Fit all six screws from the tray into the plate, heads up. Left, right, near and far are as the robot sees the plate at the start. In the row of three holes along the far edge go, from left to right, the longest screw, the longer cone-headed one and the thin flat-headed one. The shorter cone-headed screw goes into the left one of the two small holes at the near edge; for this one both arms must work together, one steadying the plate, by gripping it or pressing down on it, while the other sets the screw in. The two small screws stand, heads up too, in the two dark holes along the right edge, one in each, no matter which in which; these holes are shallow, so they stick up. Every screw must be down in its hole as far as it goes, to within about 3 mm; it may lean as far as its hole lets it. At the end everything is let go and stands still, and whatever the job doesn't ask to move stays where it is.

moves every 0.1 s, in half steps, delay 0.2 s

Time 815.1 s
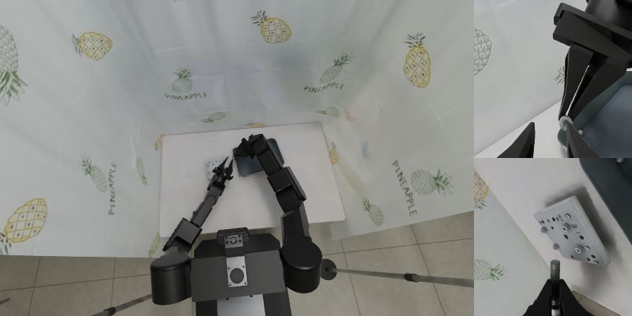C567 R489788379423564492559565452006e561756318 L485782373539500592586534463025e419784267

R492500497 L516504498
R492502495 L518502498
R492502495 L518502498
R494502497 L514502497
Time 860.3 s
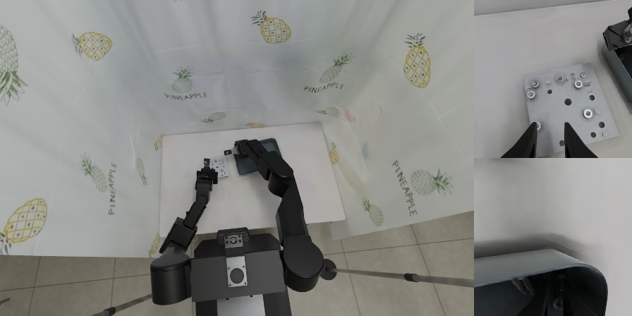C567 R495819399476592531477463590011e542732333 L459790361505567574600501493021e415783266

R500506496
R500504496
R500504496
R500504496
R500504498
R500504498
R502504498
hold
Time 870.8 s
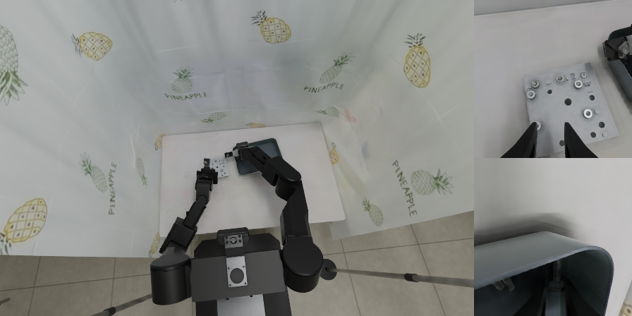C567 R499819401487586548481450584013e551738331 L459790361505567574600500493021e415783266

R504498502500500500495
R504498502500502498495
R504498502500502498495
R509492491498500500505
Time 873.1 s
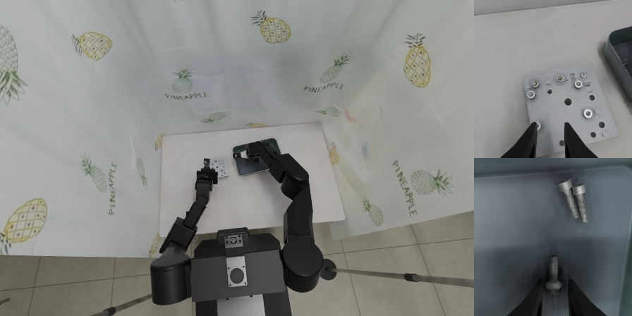C567 R512820390492598520485479597020e558736331 L459790361505567574600500493021e415783266

R474490499502500498500
R468490499502500498500
R470490497
R470488499502500498500
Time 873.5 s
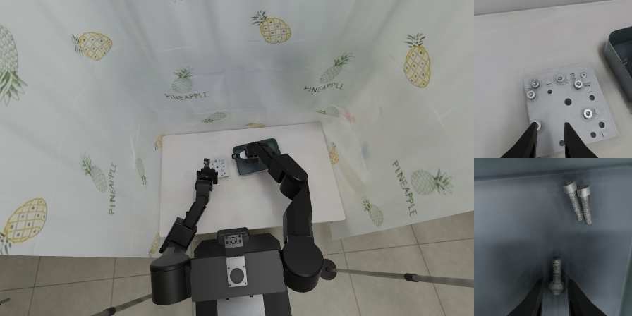C567 R511820389497598520485480597020e557736331 L459790361505567574600500493021e415783266

R474488499
R474490501
R484492502
R490492503
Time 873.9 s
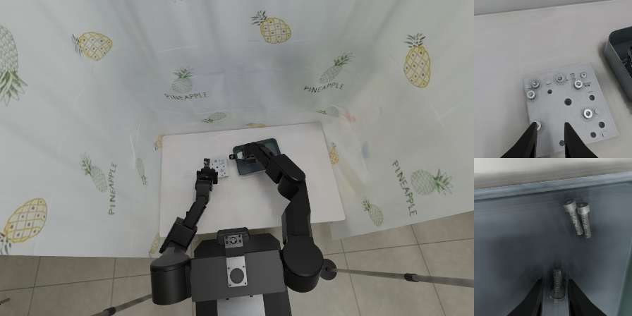C567 R509819388500598521485480597020e555736331 L459790361505567574600500493021e415783266

R492492503
R492492503
R492492503
R492492503
R494494503
R496496502
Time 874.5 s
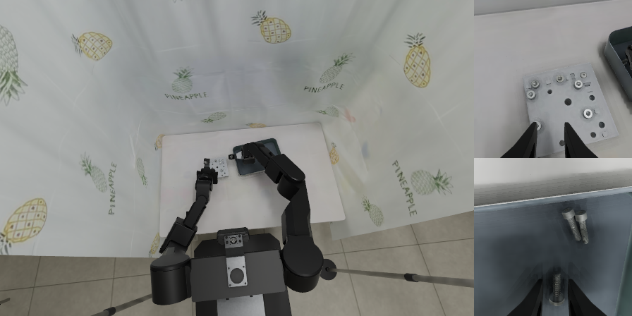C567 R508819388499598521485479597020e555736331 L459790361505567574600500493021e415783266

hold
hold
hold
hold
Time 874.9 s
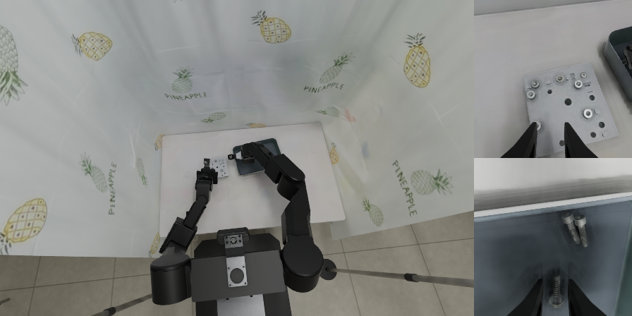C567 R507819388498598521485479597020e555737331 L459790361505567574600500493021e415783266

R500500500494500499500
R502500500490500499500
R503498508490502497500
R511498513490504495500
R515502512494504495500
R517508508499504494500
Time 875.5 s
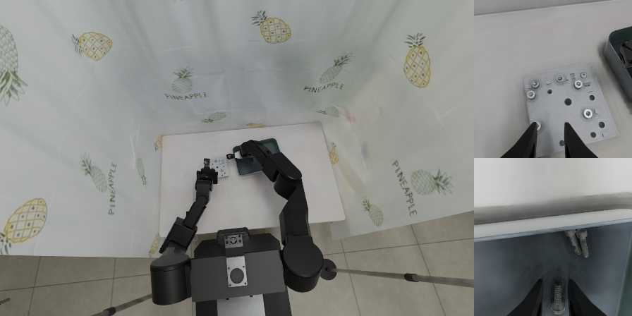C567 R504819387496599515483484597020e551735332 L459790361505567574600500493021e415783266

R520514504499502494500
R516516502
R514514499
R512512497
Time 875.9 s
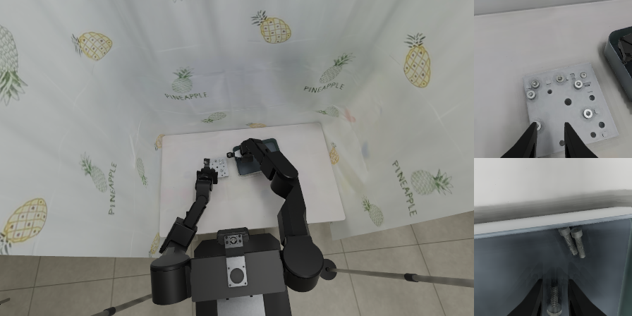C567 R505819388496599512485488598020e547733333 L459790361505567574600500493021e415783266

R514510497
R514508499
R514508499
R516508500
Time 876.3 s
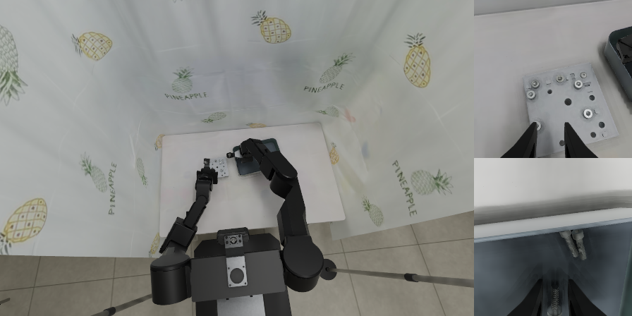C567 R505820388497599512485487598020e546733333 L459790361505567574600500493021e415783266

R516508500
R514508499
R510506499
R508504499
R506504499
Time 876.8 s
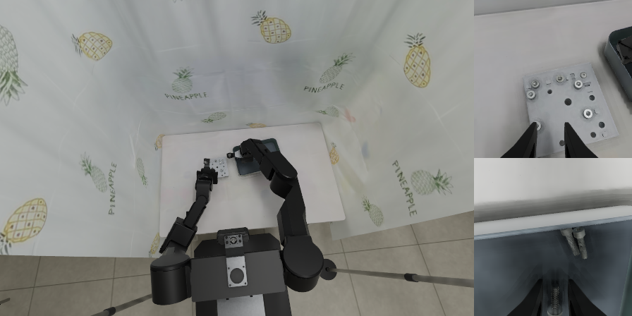C567 R505820388498599512484487598020e546733333 L459790361505567574600500493021e415783266

R504504498
R504502500
hold
R504502500
R504502500
R504502500
R504502500
hold
R504502500
hold
R506492505
R509484507
R511484509
R509488511
R505494509
R503498506
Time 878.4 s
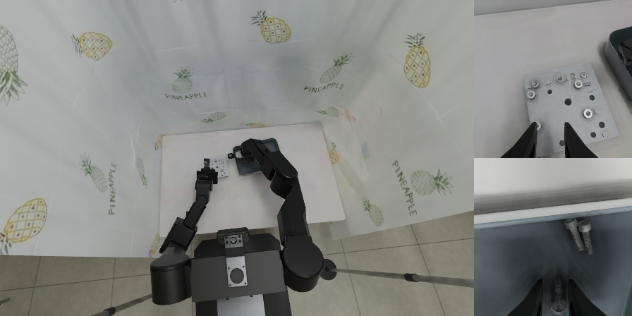C567 R507820388499599512484488598020e547733333 L459790361505567574600500493021e415783266

R504502502
R502504500
hold
hold
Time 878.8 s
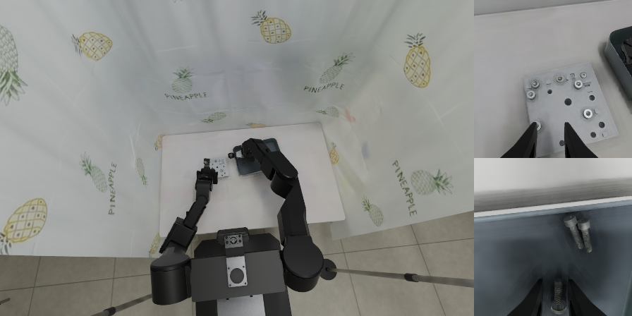C567 R507820388498599512484488598020e547733333 L459790361505567574600500493021e415783266

R500502498500500500494
R500502498500500500494
R500502498500500502490
R500502498500500502492
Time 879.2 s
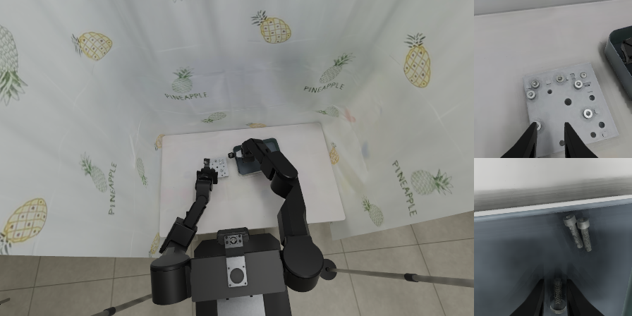C567 R507820388499599512485488598017e547733333 L459790361505567574600500493021e415783266

R502502498500500500495
hold
hold
hold
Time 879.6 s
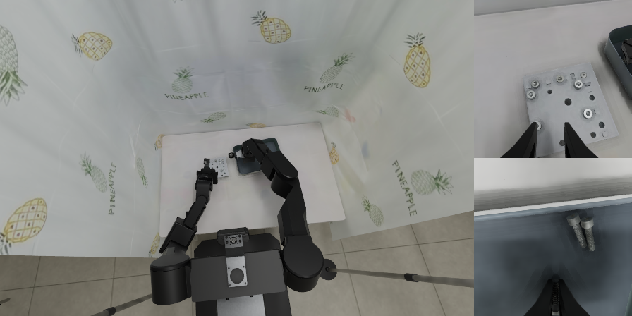C567 R507820388499599512485487598004e547733333 L459790361505567574600500493021e415783266

R503500494500500500504
R501500492
R501494488
R498488484
R494478479
R488468479
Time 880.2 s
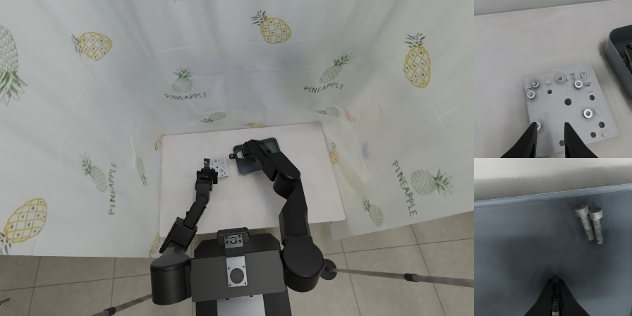C567 R510820387502599513485487598004e551735332 L459790361505567574600500493021e415783266

R478428482501496508500
R474390483503496508500
R474414499507494509500
R473456507507494509500
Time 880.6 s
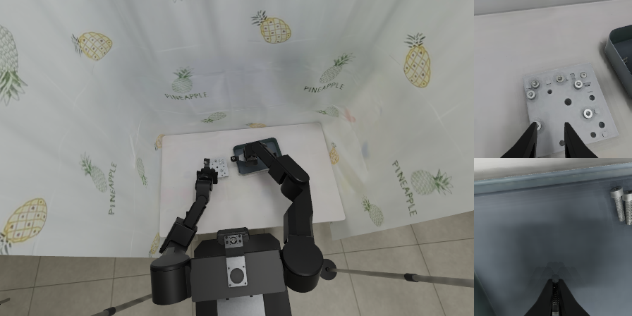C567 R512815381503599510487491599004e560737330 L459790361505567574600500493021e415783266

R483480508
R483482508
R481480508
R481480510
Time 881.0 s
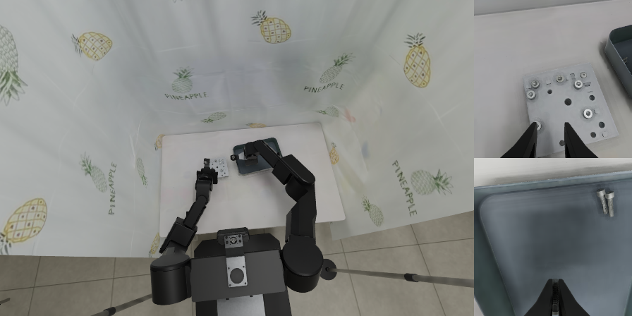C567 R511809380501599511485489598004e565737329 L459790361505567574600500493021e415783266

R483484506
R487486507
R490490503
R496496502
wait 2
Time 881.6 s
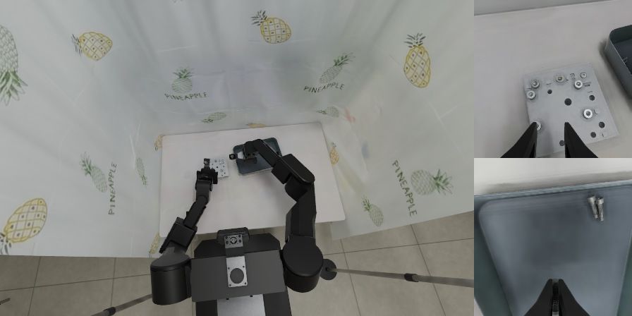C567 R510807381500599512485488598004e564736330 L459790361505567574600500493021e415783266

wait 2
R490472499494510501500 L512496503508506501500
R480444498487520505500 L521490506514510503500
R474452503483534510500 L526492503514512505500
R480476502477544510500 L530492501515514506500
R488500497471548509500 L526492501515514506500
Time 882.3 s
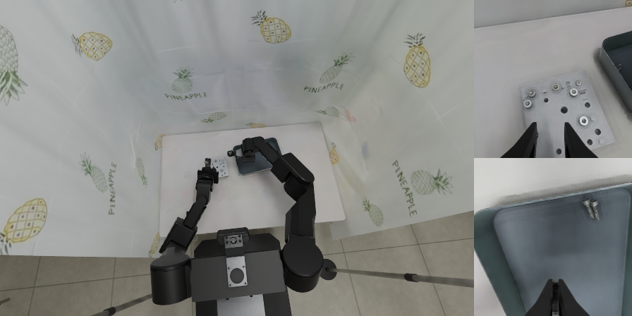C567 R506800380498600506496494600004e563735330 L461788363507562578599502489021e415783266

R494504497469550509500e489492505 L524496501515514508500
R495506493469550509500e495488506 L524496501515514508500
R504506498472548503500 L526498499514514505500
R496498500471548507500 L526498501514514505500
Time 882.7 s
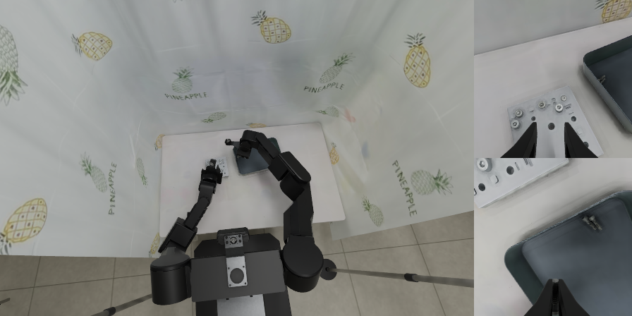C567 R500795380487599490526513596004e561735331 L466785364513553584598507481021e414782266

R490498497471548509500 L526498501515512508500
R486498495471548511500e502498500 L524500503515512508500
R487504491469548511500e506496501 L526504503513514507500
R503510494472546503500 L522504504513512509500
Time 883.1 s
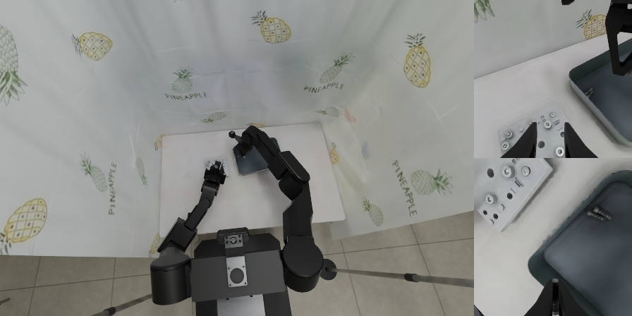C567 R499793380477595477556532576004e560735331 L472782365520542588595513473021e413782266

R498500496471548509500 L521502506513512509500
R498498496471548509500 L523496508515512508500
R495500493471548511500e521504494 L521490512517512508500
R491500493471548511500e523502494 L521494512515512508500
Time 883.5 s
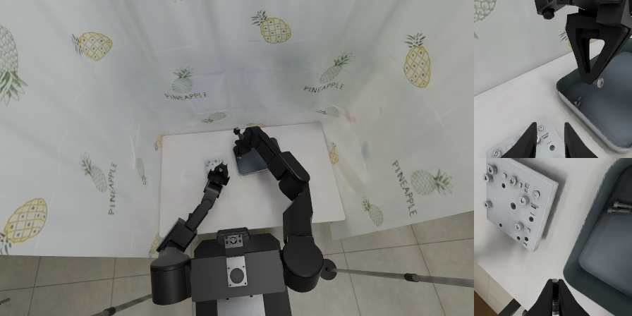C567 R494792379457585469576552538004e560735331 L478781365528532590591520464021e413782266

R505504494474544501500 L521494512515512508500
R495496493473546509500 L521500514513512507500
R489494491472546513500 L518502518511510507500
R491500491470546513500 L512508523509506507500
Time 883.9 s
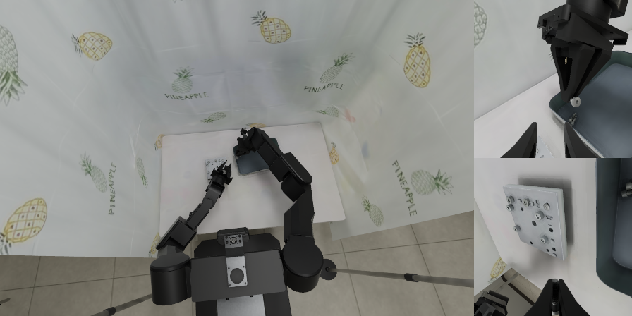C567 R491790379440575471579562496004e562737329 L484779366536522591587527459021e412781269

R493498493471546511500e520528480 L511510525509504507500
R490494495473546511500e517536476 L513520530504502504500
R494494495475546509500 L515524534
R495498491483528510500 L516514524
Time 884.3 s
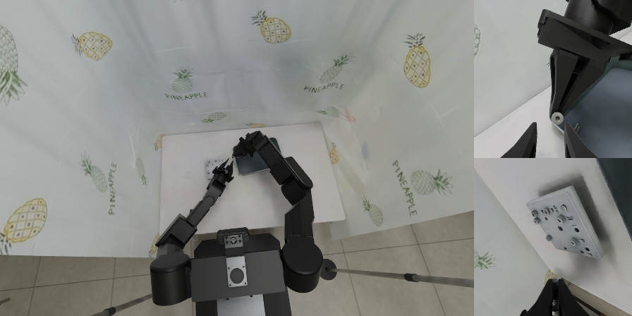C567 R488789379426564479567563460004e564742327 L486779369539517590584533457021e412779271

R495502487495504506500 L513504511
R495502493 L512498505
R497502494 L510498505
R498502496 L510496505
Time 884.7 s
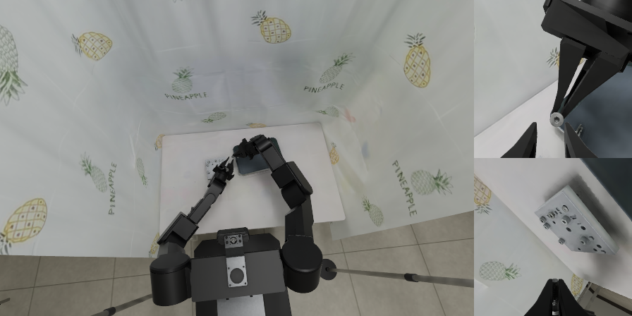C567 R488788379421560489554560440004e566749323 L486783372538518591584534458021e414779274

R498502496 L512494503
R500504496 L510496503
R500502496 L508498501
R500502498
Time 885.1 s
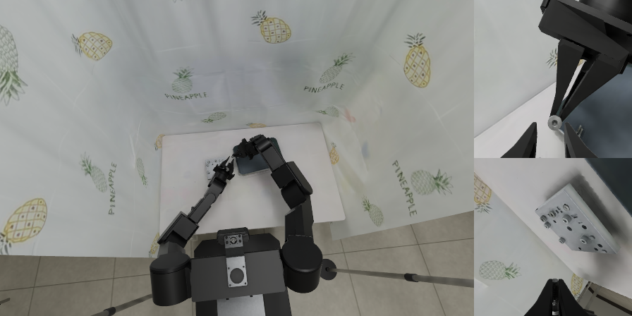C567 R487788378421560489554560441004e566749323 L487782373539518590584534457021e414779274

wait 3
L502500504
L503502506
L503504510
L503508510
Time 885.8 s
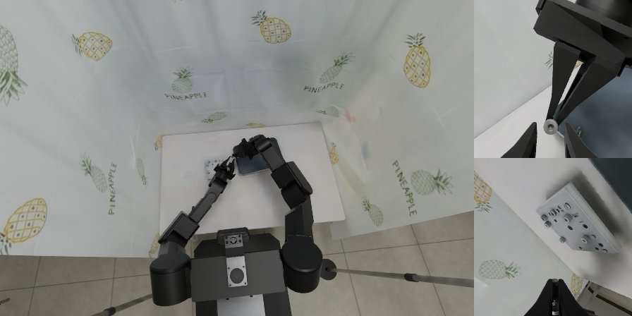C567 R487788378421560488554560441004e566749323 L487782373539518590584534457021e415779275

L501512512
L501510510
L501510508
L502506504
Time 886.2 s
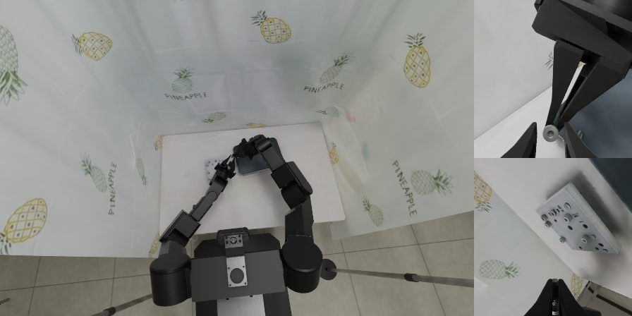C567 R487788378421560488554560441004e566749323 L488783375539517590584534457021e416779276

hold
hold
hold
L500500500500502500495
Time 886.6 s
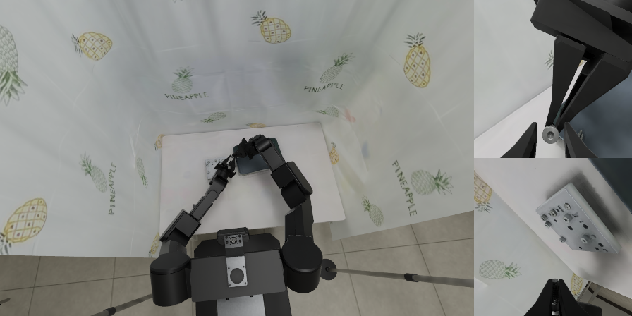C567 R487788378421560488554560441004e566749323 L488784376539518590584534457021e416779277

L500502500500502500495
L498500502500500500490
L496500502500498500491
L498500502500500500493
L500500500500500500494
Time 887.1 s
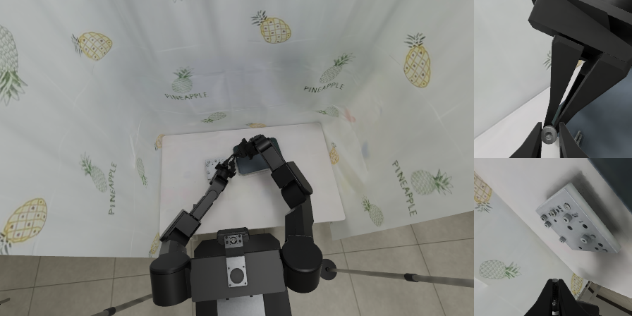C567 R487788378421560488554560441004e566749323 L488785376540518590584534457012e416779277

L498500500500500500495
L498500500500500500495
L498500500500500500505
hold
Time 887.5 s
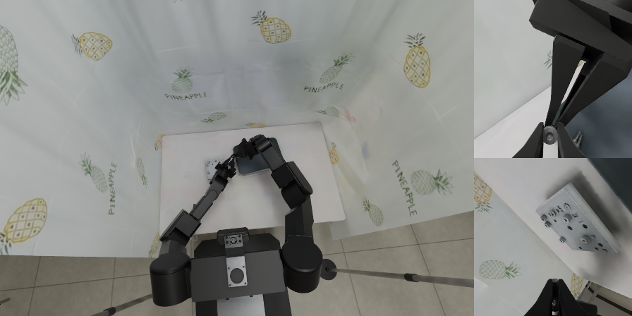C567 R487788378421560488554560441004e566749323 L488785376540518590584534457010e416778277

hold
hold
R500500500500500500520
R500500500500500500520
R500500500500500500514
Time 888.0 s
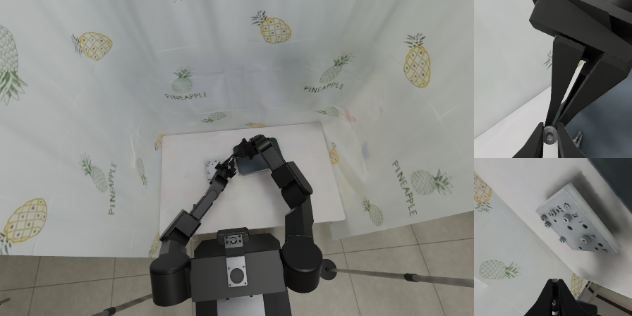C567 R487788378421560488554560441004e566749323 L488785376540518590584534457011e416778277

hold
hold
hold
hold
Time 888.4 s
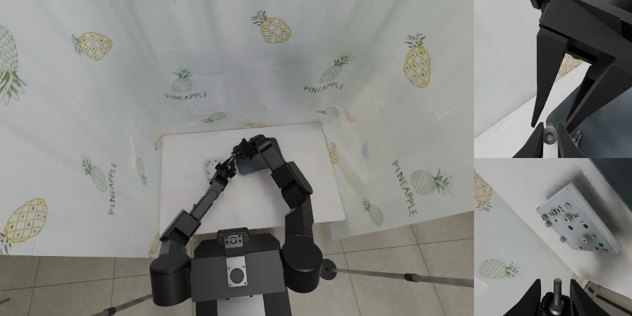C567 R487788378420560489554560441023e566748323 L489785376540518590583534456011e416778277

R511496507
R525492515
R532488517
R540486522
R536488518
R527492513
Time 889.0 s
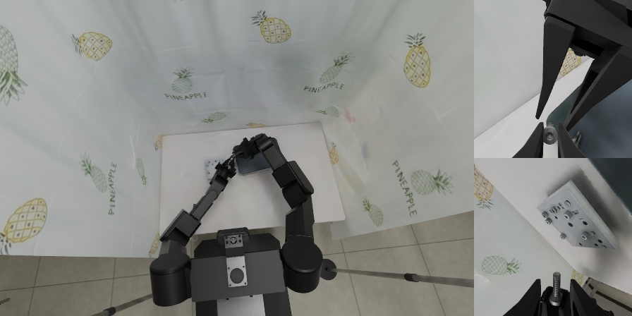C567 R490786379420558487553561441023e567747323 L489785376540518590583534456011e416778277

R523494510
R521492512
R521492512
R523494512e506496499
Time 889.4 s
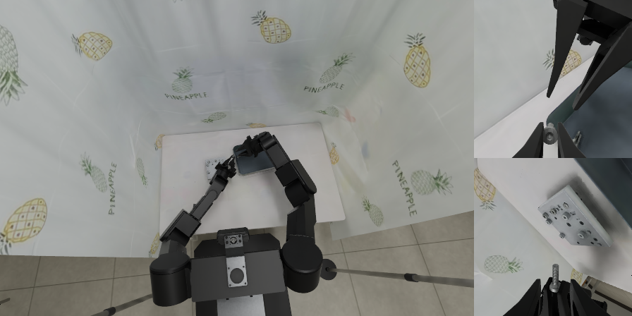C567 R494784381420558487553560441023e570746323 L489785376540518590583534456011e416778277

R521496510
R515498510
R509498507
R509498507
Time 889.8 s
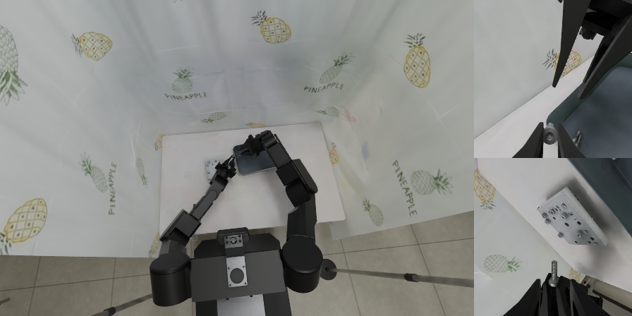C567 R496784381420559487554560441023e570745323 L489785376540518590583534456011e416778277

R509498507
R509500507
R509498507
R510500505
R506498505
R504498502
hold
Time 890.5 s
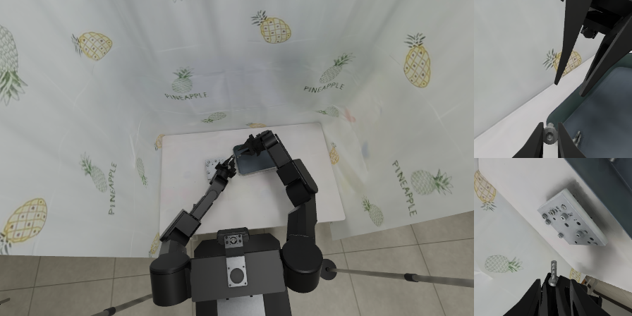C567 R497783382420559487554560441023e571745323 L489785376540518590583534456011e416778277

hold
R488506499522484502507
R476512497542470504507
R471524485544464505505
R468530477544462503500
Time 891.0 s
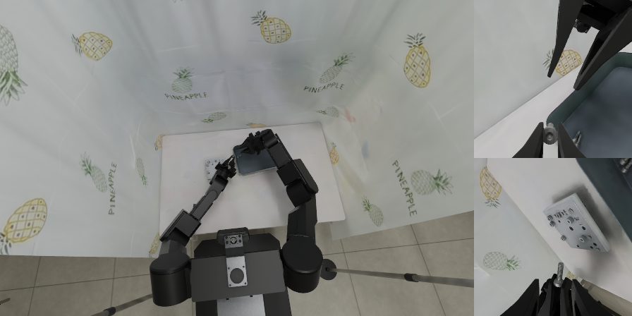C567 R496782384420559490556568453027e571745323 L489785376540518590583534456011e416778277

R468536475542462502500
R468530477542462502500
R466530480542464502500
R468534481542464502500
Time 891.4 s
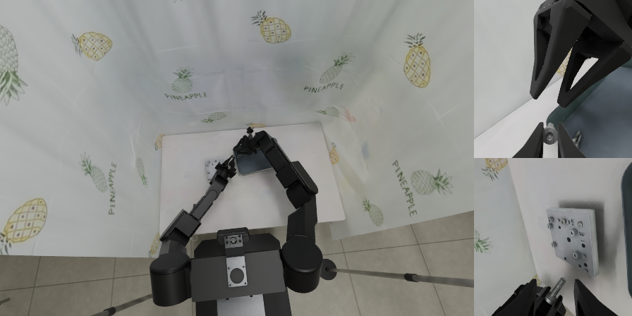C567 R490784383420559490560580496029e571746322 L489785376540518590583534456011e416778277

R464538478542464502500 L481508490482484496500
R460538480540464504500 L464516480463468492500
R462536480540464504500 L467508468461464486500
R465536484540464502500 L482504464462464482500
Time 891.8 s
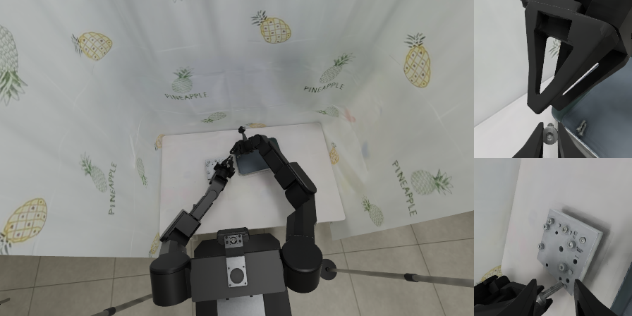C567 R485787382421561491553575541029e568747323 L484787376531528591587530461011e417779276

R467532487542464502500 L477504467462464482500
R465526492544466503500 L471504471461464484500
R465522492542466502500 L465506472461462488500
R465524490542466502500 L467508472463462488500
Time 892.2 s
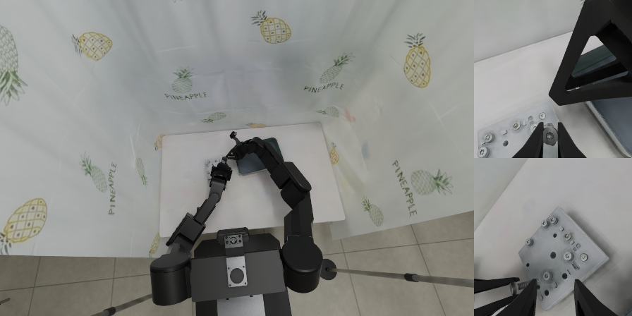C567 R480792379421561490537559572029e564747324 L477791371512551585597514478011e422783272

R465526490542466502500 L470508475463464486500
R467522490542464502500 L466506478461464488500
R465520492544464503500 L462506482461462490500
R463516490544464505500 L461502490463460490500
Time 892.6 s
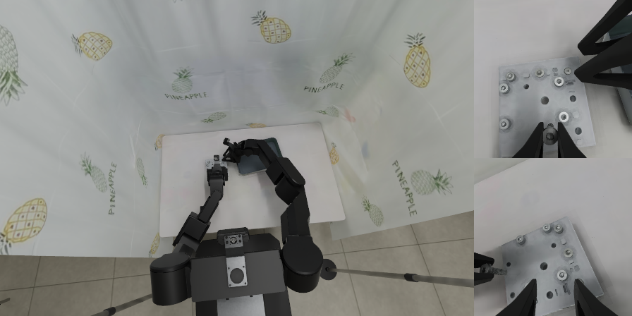C567 R474796378421561492513529595029e556742328 L468795363495575566600503504011e429784272

R467534487534470502500 L480522496481478494500
R470552483528474501500 L507548495493492493500
R480542484512486499500 L505544488
R491520487 L501532486492500499500
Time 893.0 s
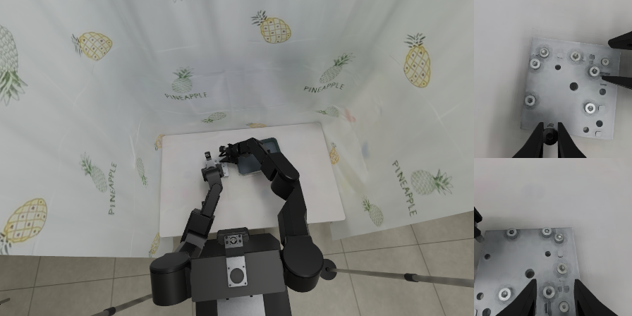C567 R468801378421561493487494599029e548735332 L461797361487588546596499528011e437784275

R495504493 L503512494
R495504493 L502506496
R493502493 L502506496
R491502493 L502506496
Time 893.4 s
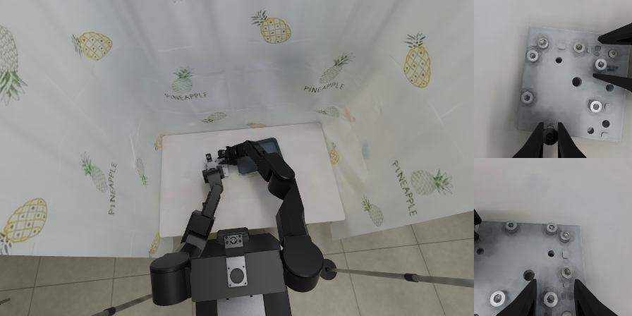C567 R467805377422562493484491598029e544735332 L461801360487589544596500528011e438785273

R497504494 L502506496
R494502495 L502506496
R494500495 L502506496
R494500495 L502504498
R496500496
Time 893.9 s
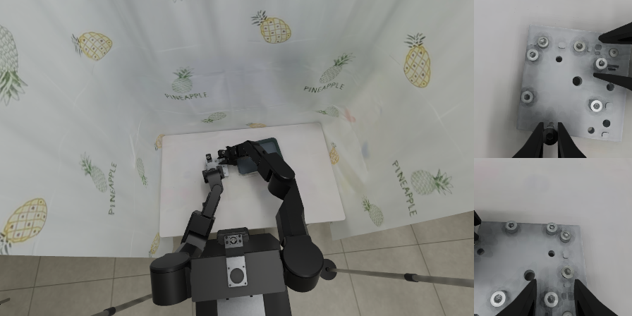C567 R467805377422562493484491598029e544735332 L461801359487589543596500528011e438785273

R496498498
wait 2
R500508498
R502516496
R505520494
